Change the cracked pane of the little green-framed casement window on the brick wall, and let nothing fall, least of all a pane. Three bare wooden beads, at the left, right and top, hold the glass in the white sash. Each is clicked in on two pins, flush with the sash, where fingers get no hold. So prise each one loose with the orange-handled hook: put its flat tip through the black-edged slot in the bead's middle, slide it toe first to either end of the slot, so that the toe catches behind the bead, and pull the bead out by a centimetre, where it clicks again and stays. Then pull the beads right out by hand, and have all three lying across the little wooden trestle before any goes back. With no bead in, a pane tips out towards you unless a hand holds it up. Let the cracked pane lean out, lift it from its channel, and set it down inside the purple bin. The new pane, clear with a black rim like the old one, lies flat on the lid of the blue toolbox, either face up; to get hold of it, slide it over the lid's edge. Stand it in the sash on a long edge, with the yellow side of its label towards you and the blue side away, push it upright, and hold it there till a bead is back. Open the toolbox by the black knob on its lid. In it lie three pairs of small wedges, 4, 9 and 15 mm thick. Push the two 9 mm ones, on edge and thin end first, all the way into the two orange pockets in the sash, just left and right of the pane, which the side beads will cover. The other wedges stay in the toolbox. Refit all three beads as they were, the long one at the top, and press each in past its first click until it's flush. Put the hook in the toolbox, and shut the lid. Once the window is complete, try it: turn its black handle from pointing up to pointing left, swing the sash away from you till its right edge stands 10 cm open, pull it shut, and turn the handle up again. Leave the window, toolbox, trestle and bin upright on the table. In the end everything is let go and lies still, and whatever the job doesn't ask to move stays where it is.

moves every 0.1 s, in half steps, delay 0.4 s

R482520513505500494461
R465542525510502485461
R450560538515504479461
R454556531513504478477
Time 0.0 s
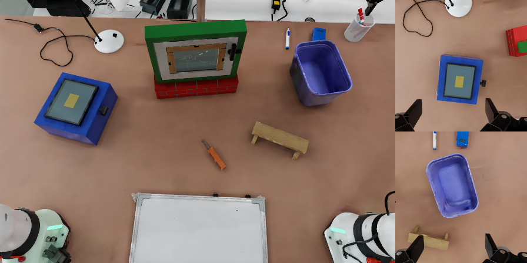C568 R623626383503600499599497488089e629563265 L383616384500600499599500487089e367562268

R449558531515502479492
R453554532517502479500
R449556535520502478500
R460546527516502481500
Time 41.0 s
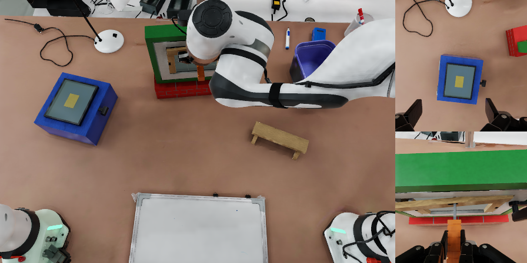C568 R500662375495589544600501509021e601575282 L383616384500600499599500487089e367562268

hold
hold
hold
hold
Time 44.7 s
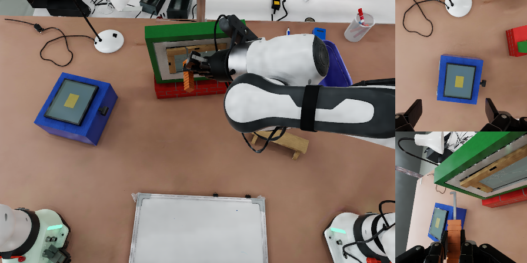C568 R492642352433562540569572504021e612564260 L383616384500600499599500487089e367562268

R451508522497496523490
R443520521498494530490
R442514522498494530490
R441534529499494538490
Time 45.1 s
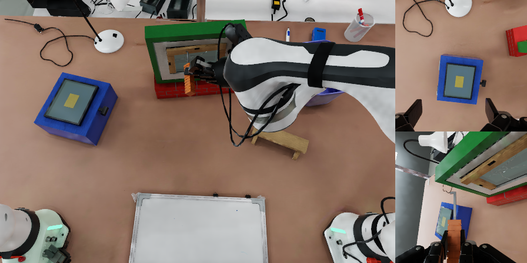C568 R492645352427556540563578504021e611565263 L383616384500600499599500487089e367562268

R439550532499496542490
R443554530501496538490
R446570527501496538490
R447576525500496540490
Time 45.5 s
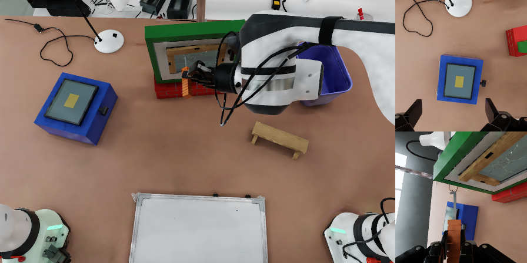C568 R489650353421548538553585502021e610567269 L383616384500600499599500487089e367562268

R450566520501496538490
R453572523500498540490
R452572525502500541490
R456566525503500539490
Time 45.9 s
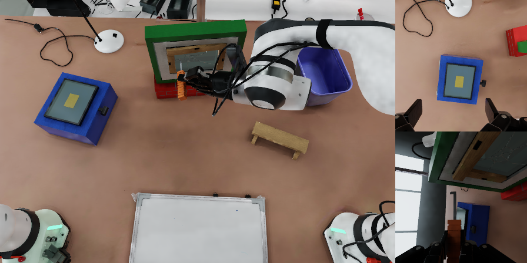C568 R484660356413533537536593501021e609570277 L383616384500600499599500487089e367562268

R459564529503502535490
R462556530503502530490
R463544533503502526490
R463532533505502522490
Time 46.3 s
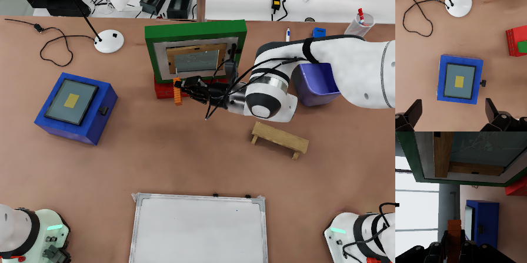C568 R480671357408517535518598499021e606577288 L383616384500600499599500487089e367562268

R464522531506500519490
R467512530506500514490
R471506530506498510490
R474500530508498506490
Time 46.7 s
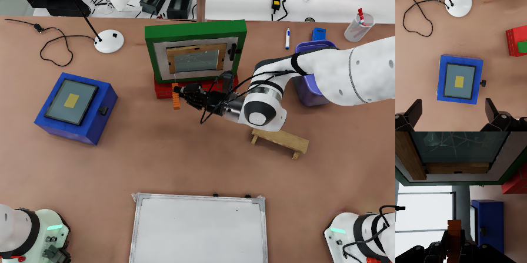C568 R479680359407506536505600497021e604585297 L383616384500600499599500487089e367562268

R474496530508496506490
R475496528507496504490
R475500523506496505490
R476504517504496504490
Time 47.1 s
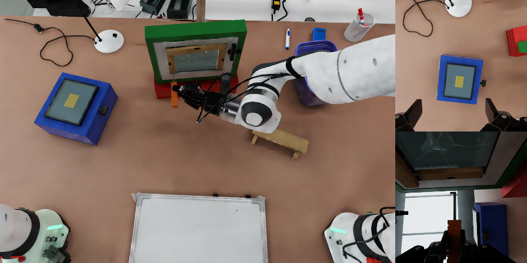C568 R477682363407502537501600497021e603589301 L383616384500600499599500487089e367562268

R477506511503496504490
R477506506503496504490
R477504506503496504490
R477504506504496502490
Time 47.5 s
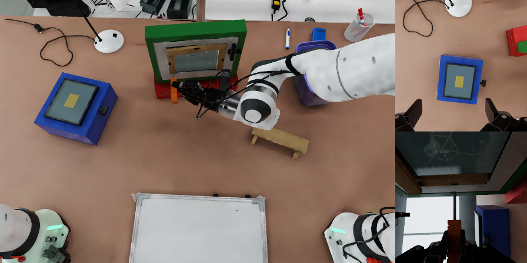C568 R477681365407501538500600498021e603590302 L383616384500600499599500487089e367562268

R479504505504496502490
R485504504e496516512
R492502503
hold
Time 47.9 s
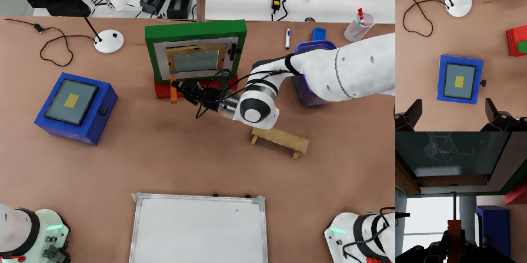C568 R476681366407501537500600499021e603591303 L383616384500600499599500487089e367562268

hold
R504494497
R504494497
R504494497
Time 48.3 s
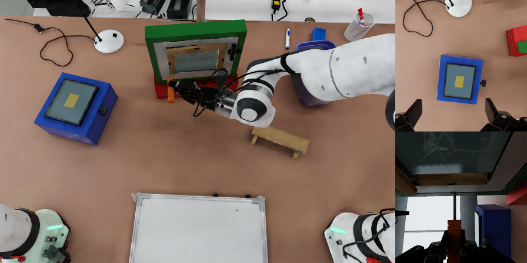C568 R474682367407500536500600500021e601593304 L383616384500600499599500487089e367562268

R507496499
R507498499
R507502499
R504504496
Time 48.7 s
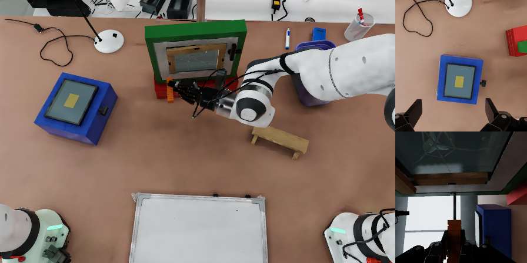C568 R473681366407499536499600499021e602593304 L383616384500600499599500487089e367562268

R503504495
R501502494
hold
hold
